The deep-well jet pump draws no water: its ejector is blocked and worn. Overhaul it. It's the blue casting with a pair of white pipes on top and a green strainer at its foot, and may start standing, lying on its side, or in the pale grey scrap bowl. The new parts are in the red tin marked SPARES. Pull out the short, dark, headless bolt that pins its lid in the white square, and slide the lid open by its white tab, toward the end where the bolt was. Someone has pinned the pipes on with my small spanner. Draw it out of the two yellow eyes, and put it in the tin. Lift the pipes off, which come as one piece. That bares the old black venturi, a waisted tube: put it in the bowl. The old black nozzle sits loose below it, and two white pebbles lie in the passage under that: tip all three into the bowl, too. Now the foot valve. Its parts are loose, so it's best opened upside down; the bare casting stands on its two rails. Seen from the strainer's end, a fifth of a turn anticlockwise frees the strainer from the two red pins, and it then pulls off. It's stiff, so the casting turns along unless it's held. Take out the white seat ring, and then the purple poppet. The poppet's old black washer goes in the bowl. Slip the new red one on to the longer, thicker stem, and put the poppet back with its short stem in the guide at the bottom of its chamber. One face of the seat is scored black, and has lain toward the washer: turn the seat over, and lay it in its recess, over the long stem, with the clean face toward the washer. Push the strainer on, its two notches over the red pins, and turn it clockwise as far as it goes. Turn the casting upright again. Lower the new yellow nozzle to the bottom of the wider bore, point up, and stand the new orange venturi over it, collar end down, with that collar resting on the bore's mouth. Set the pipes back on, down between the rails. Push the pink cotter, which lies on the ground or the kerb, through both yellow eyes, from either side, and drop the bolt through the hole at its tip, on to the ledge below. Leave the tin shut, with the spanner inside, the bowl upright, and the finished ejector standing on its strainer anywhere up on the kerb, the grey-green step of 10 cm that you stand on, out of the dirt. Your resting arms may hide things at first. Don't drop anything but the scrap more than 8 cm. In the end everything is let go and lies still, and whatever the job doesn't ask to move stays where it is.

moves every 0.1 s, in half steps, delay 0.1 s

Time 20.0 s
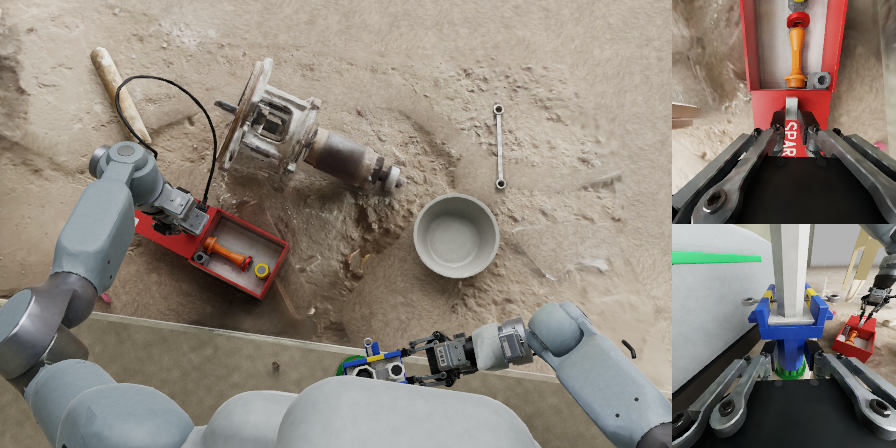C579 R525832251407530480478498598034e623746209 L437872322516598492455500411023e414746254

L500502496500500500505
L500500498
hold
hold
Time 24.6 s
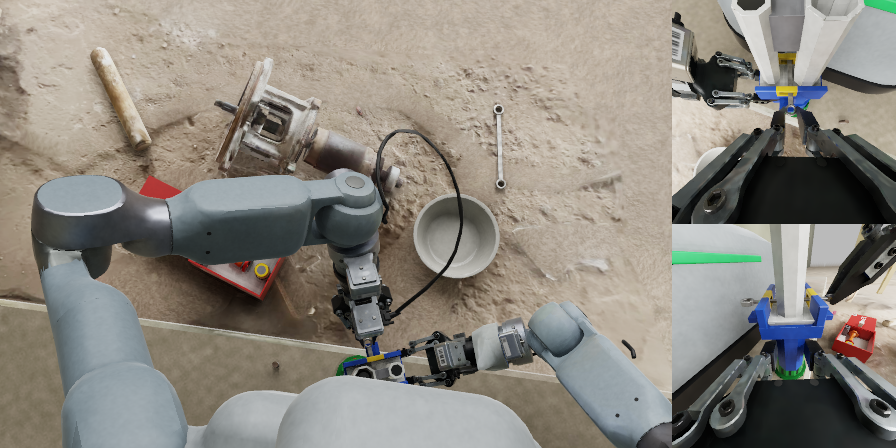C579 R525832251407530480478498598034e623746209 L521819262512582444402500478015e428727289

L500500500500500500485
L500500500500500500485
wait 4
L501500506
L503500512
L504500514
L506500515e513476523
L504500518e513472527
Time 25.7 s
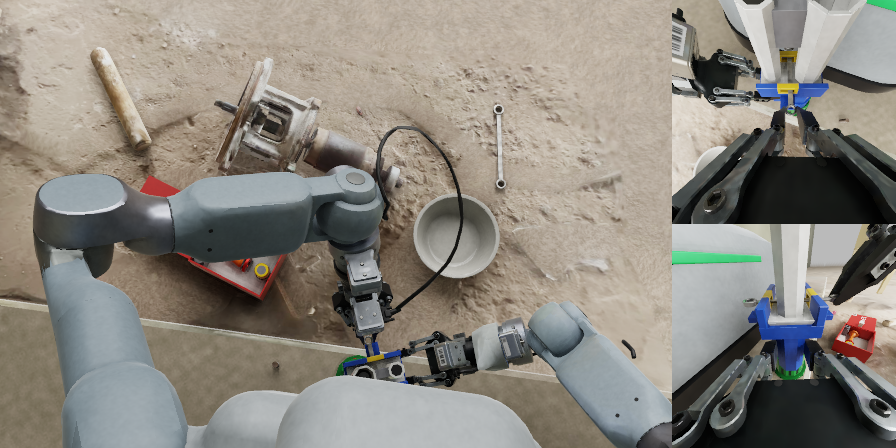C579 R525832251407530480478498598034e623746209 L521820263512582444402499478015e428727289

L498500516
L497500512
L499500512
L499500512e510480517
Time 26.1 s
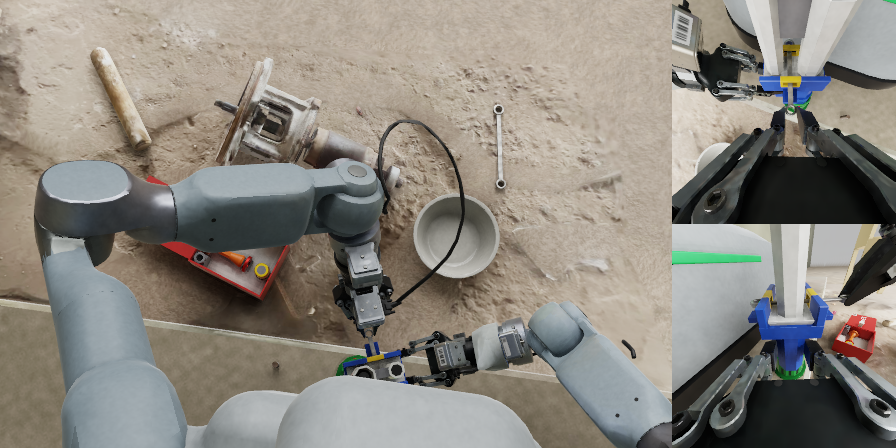C579 R525832251407530480478498598034e623746209 L521819266512582444403500478015e429723293

L498500516e510476519
L494500519
L498500516
L500500514
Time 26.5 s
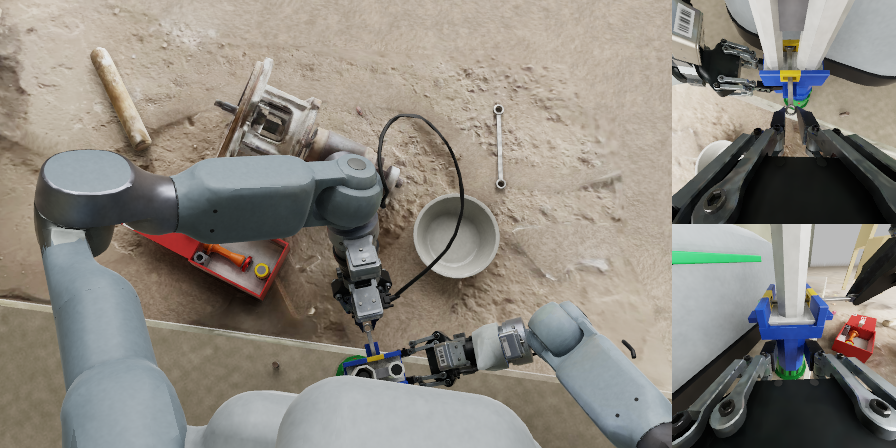C579 R525832251407530480478498598034e623746209 L521819268512582444402500478015e430720295

L498500516500504500490
L498500516e510482515
L500500516e508480515
L496500517
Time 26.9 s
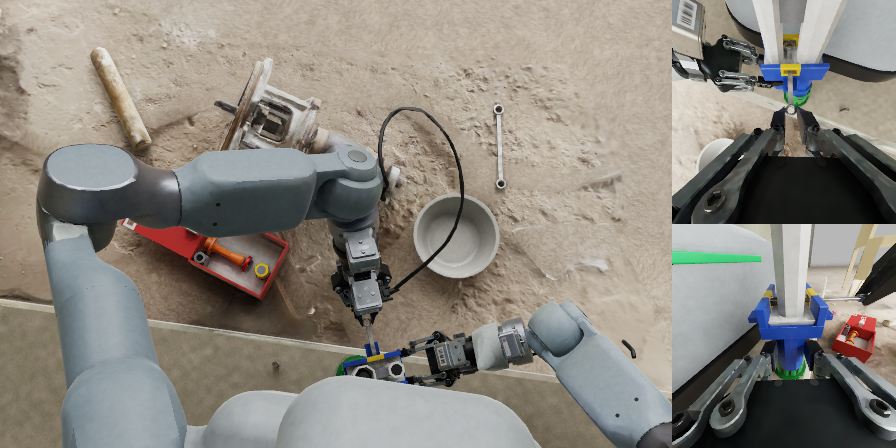C579 R525832251407530480478498598034e623746209 L521819270512582444402500479015e431719296

L497500512
L499500512
L498500514
L498500514e505484509
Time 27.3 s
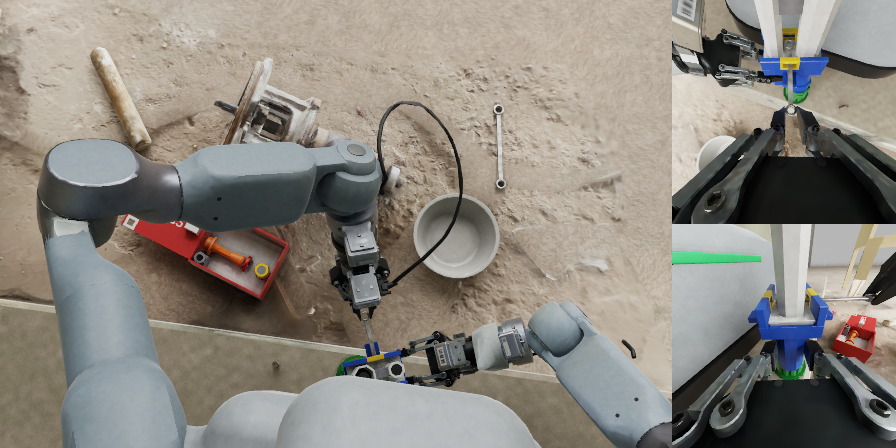C579 R525832251407530480478498598034e623746209 L520819273511582444402499479015e432717298

L498500514e505482511
L498500514
L497500512
L498500514
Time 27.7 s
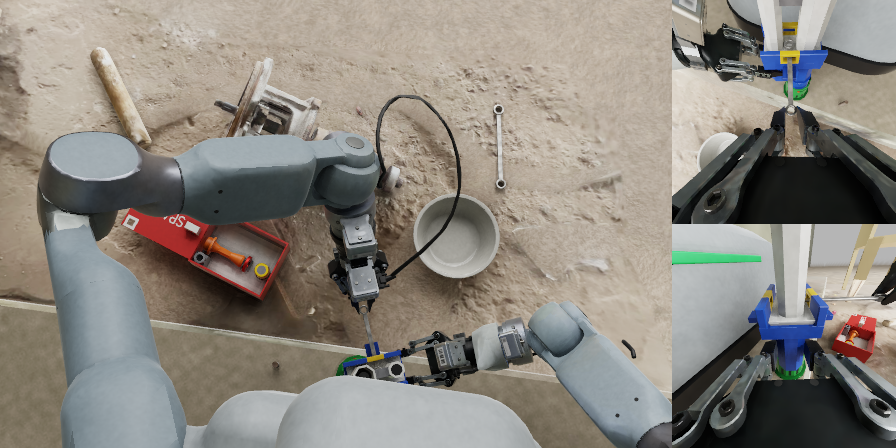C579 R525832251407530480478498598034e623746209 L519819275512582444402500479015e433715299

L498500514
L500500514
L500498514e507484509
L500498516e507482511
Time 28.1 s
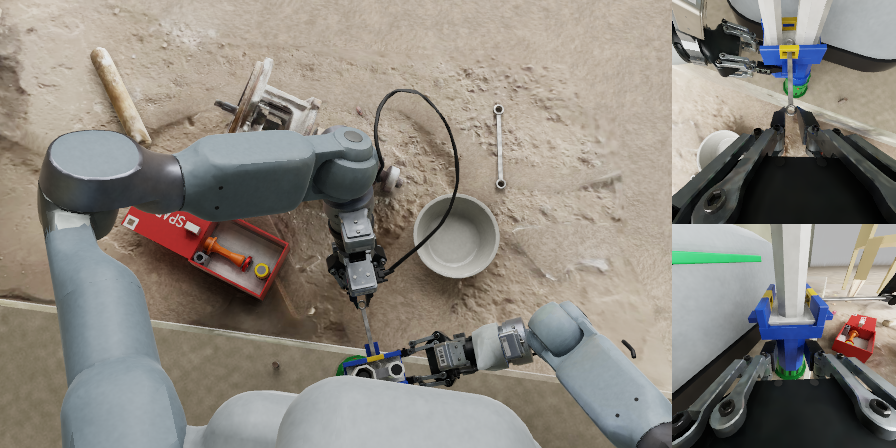C579 R525832251407530480478498598034e623746209 L519819277511582444402499479015e433715299

L498500516
L497500512
L498500514
L497500512
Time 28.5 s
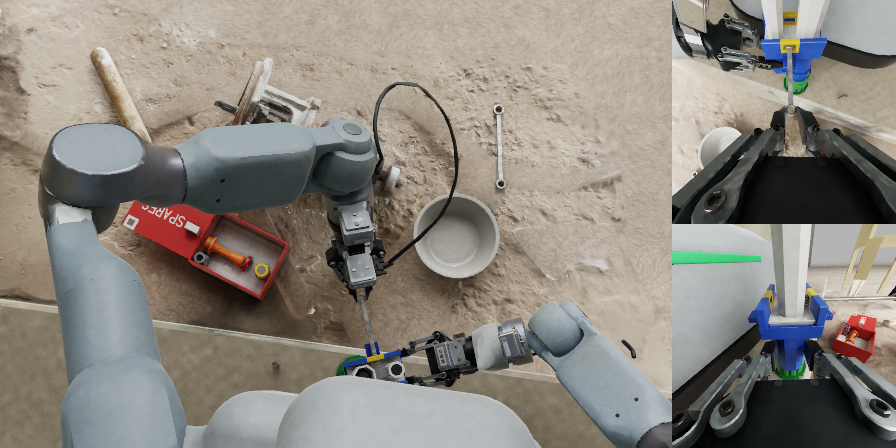C579 R525832251407530480478498598034e623746209 L518819280511582444402499479015e434713301

L500500514
L500498514
L500498514e507484509
L500498514e507484509
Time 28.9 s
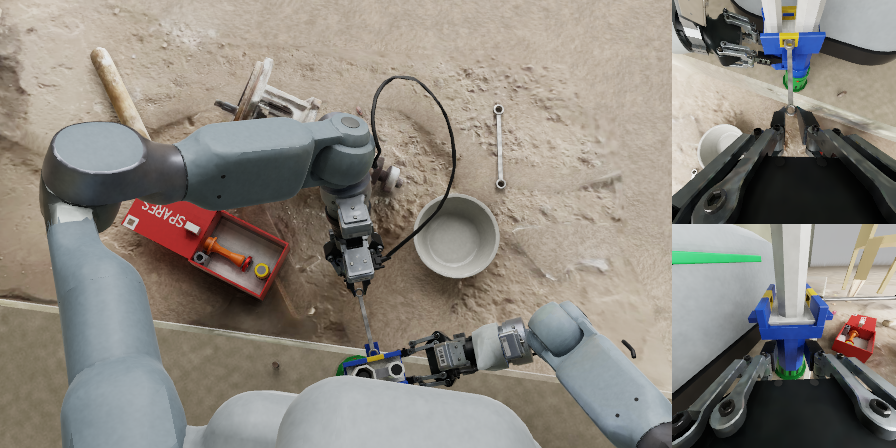C579 R525832251407530480478498598034e623746209 L518819283511582444402499479015e435712301

L496500517
L497500512
L501500506
hold
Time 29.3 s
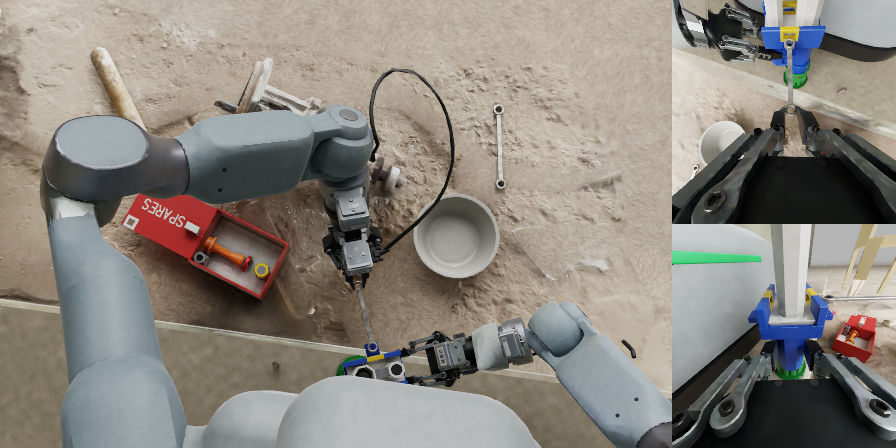C579 R525832251407530480478498598034e623746209 L517819285511582444402499479015e435710302

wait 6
R500502500500500500524 L486504532500496500490
R500502500500500500524 L471510562502492500490
R500500500500500502522 L432538573507476505490
R500498502500500502508 L403560560509462509490
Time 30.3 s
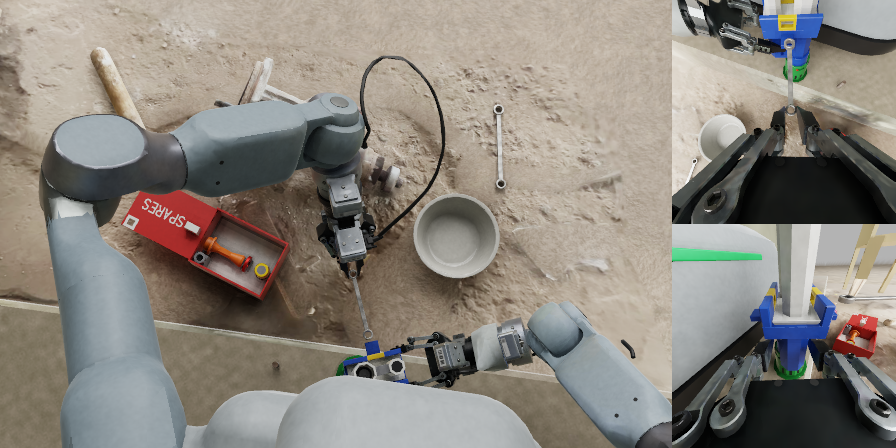C579 R525833251407530480478498598050e623746209 L515820290513582444402500478015e435710302

R500496504 L383574547509456511490
R499496506e493506489 L386574540509456509490
R499496504e490506485 L388572540509458509490e427518446
R499496504 L386572542509458509490e437522445
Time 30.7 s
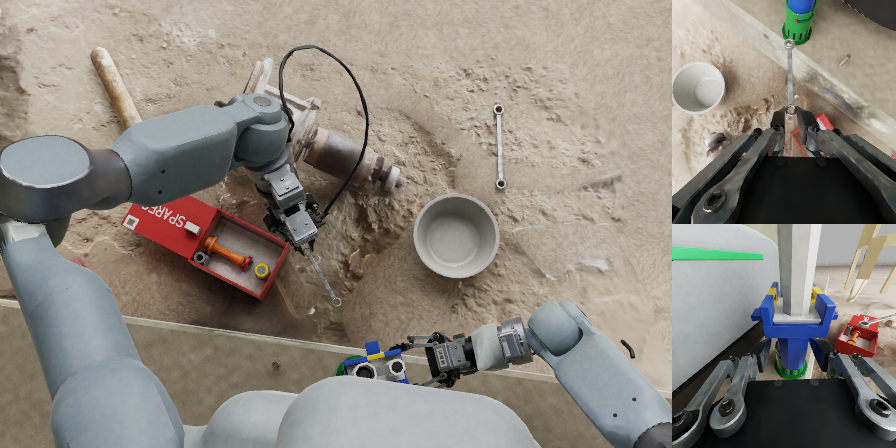C579 R525833251407530479477498597057e622747209 L492835303523587457415497448015e419711294

R523490509 L390572544511456507490
R546482515 L389572546511456509490
R578474525 L385572544509456509490
R592470527 L387572544509456509490
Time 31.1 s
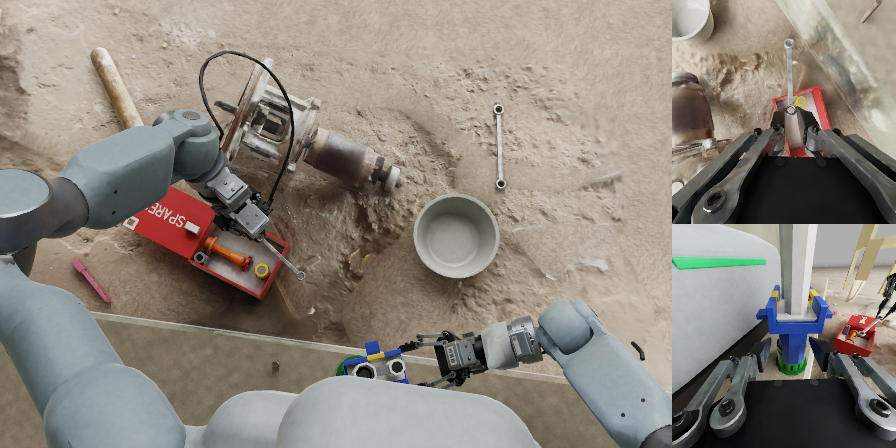C579 R530830251407529479477498597057e625744208 L471849313530591472434498425015e409715285

R575444523504502483500 L396562539509462509490
R549418518508504469500 L411552531507468507490e488528471
R484386502513500462500 L454528518504482503490e496520480
R436378486513498456500e556412463 L481510506500494502490
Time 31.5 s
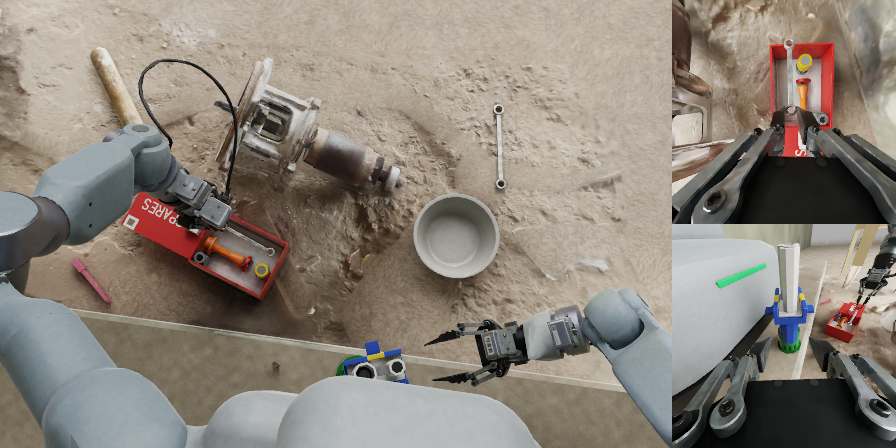C579 R545821255413546482480500598057e636732205 L453860320531594484454500411015e406719280

R409368477515494456500e534440480
R411368479515494454500 L500500504
R425386483513496462500
R436402486511496472500
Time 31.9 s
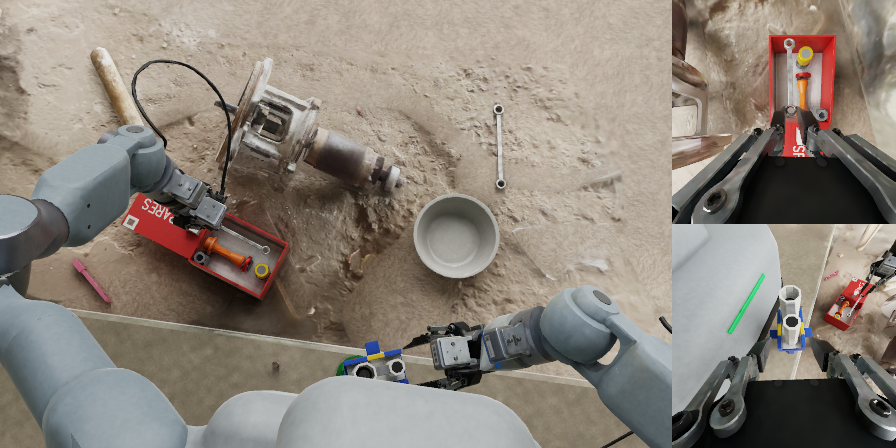C579 R534803253434574485480502598057e643721201 L452861320530594484455500411015e406720279

R460444489506496487500
R477470495
R498494498
hold
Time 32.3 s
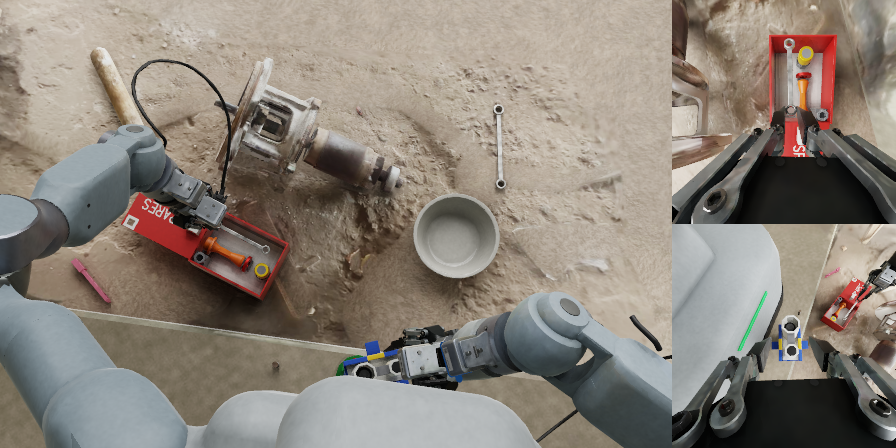C579 R526791251444582489478499598057e641725206 L452860321530594485455500411015e406720279

hold
hold
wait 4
R484520498498502502500 L500522500
R468540498 L500544502500502498490
